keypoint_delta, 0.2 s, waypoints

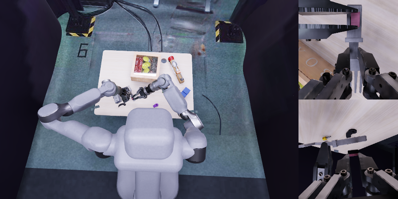R -122 1286 418, -77 59 -24, 44 23 -87, 15. L -140 1295 458, 40 89 20, -84 45 -30, 13. Camera 1374, 0 95 30, 100 0 0

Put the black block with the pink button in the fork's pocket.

R506514508498486479483477503 L500500500511494504490506497
